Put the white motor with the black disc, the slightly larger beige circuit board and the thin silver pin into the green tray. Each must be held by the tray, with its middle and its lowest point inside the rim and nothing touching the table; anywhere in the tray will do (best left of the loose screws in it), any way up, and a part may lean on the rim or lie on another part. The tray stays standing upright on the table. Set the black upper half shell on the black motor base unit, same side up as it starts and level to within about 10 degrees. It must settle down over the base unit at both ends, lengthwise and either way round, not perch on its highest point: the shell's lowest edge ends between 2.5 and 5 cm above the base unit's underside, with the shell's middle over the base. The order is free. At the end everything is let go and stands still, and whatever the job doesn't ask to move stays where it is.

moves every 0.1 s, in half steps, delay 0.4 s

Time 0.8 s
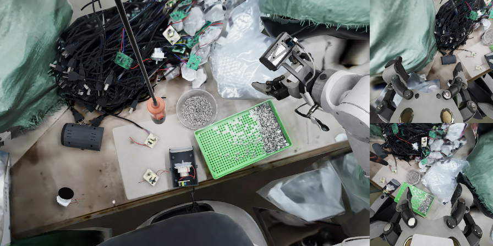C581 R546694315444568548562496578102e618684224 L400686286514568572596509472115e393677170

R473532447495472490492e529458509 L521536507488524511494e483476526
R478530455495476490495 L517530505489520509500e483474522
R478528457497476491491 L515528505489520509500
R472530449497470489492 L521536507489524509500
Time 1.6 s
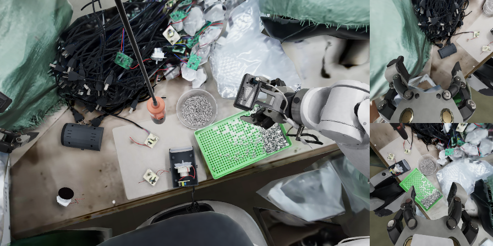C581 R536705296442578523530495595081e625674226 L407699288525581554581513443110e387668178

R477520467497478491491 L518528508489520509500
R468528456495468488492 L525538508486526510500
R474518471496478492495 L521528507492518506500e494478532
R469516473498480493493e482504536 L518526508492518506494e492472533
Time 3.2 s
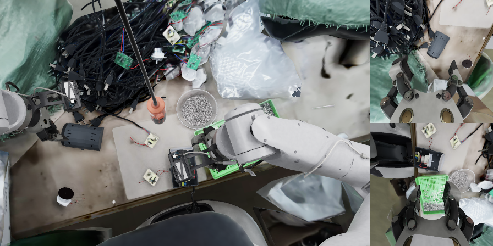C581 R512726267471595491465498593057e605680254 L423725290525596509529501404094e389657209

R451522482511474478500 L503542484499526516500
R457514482509480486500 L509534486498520512500
R457512484509480486500e413462542 L505530483498522512500
R449520482510474480500e384448543 L504538482499528516500e510490520
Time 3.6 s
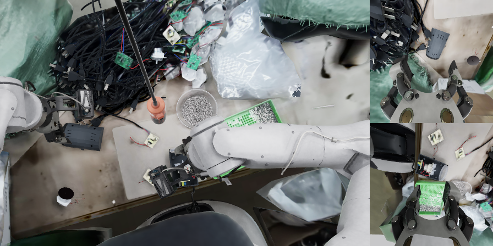C581 R504730263482598493452498588057e593675267 L424733289517599504514501401094e390648216

R433522481509470486500 L507536479498524514500
R436520484506476495500 L504522489499514508500
R448518486503482499500 L502512494501510504500
R458514487501486498500e443468509 L504512493499508504500e509474518
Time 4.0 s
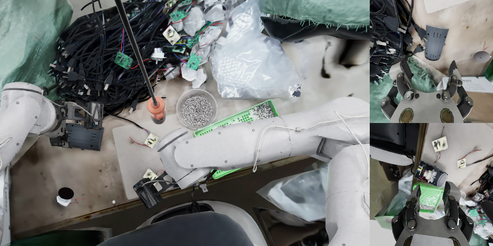C581 R496735259496600497439500580057e576669276 L425740286507600501498501400094e391646219

R472510489500492500500e456456513 L504510493e510466522
R479504502504492499500 L496500501
R481506500503492499500 L496498501
R478506495500492500500e467470504
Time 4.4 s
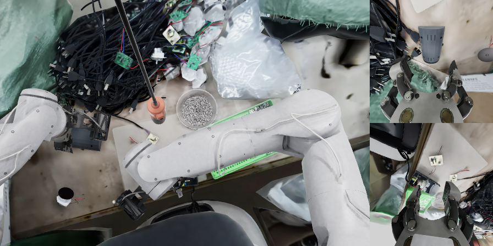C581 R485739256500600499428501569057e560665278 L426744284502600501487501401094e393646221

R482506496e468460507 Le508470515
R486502504503496499500 Le511464518
R489502503502494501500 L495496503
R489504496e477474501
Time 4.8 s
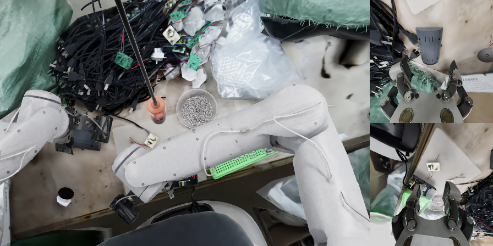C581 R480740255500600499424501565057e553660280 L426745284500600500486500401094e394642224

R489504496500496500500e474468502 L501502496
R491502503 Le514466517
R493500502 Le514468517
L495496503
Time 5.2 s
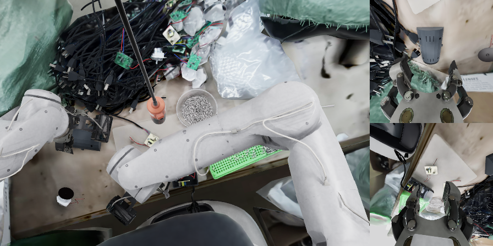C581 R478741255500600499422500563057e549656280 L426745284500600500486500401094e395638226

hold
hold
hold
hold
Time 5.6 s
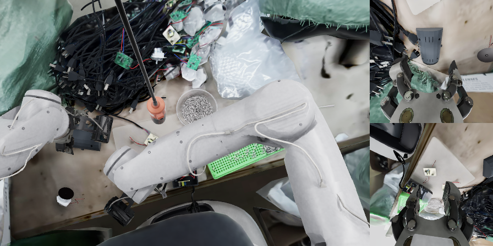C581 R476742255500600500421500562057e546652280 L426745284500600500486500401094e396635227

hold
hold
hold
hold
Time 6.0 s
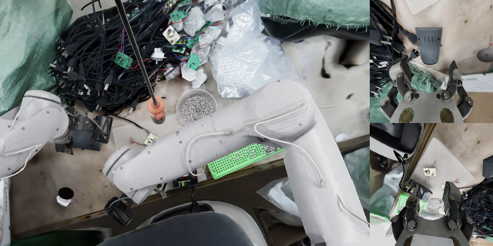C581 R476741255500600500421500562057e545652280 L426745283500600500486500401094e396635227

R505524497
R509550492500498500500
R510566488
R507568490 Le511480512
R504556495 Le514474515
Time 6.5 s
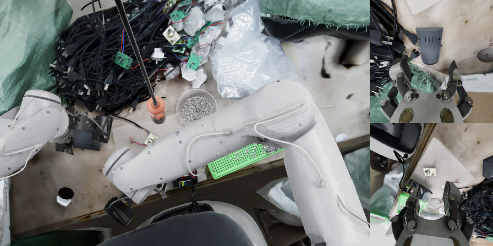C581 R476742255500600500421500562057e545653280 L426745284500600500486500401094e397634228

R503544497 L494498500
R501534498
R501532496
R501518496500498500460 Le512482510
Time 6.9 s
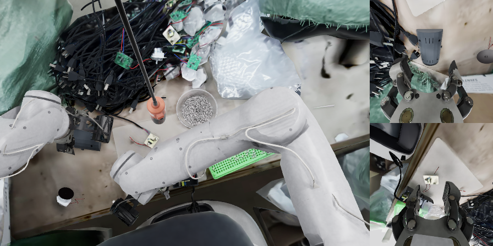C581 R477754254500600500421500561057e545658278 L426745284501600500486500401094e397633229

R501506498500498500460 Le512482510
R500502500500500500460
R500500500500500500460
R501500498500500500460
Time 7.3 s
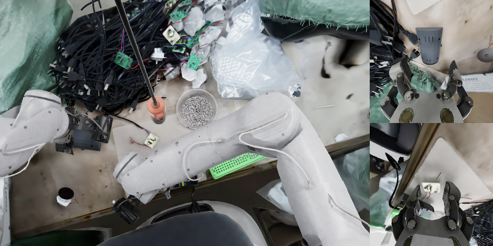C581 R477760254500600500421500561050e544662277 L426745283501600500486500401094e398632229

R499500497500500500460
L509522505500502500495
L516544509500502500495
R499474502 L511552504
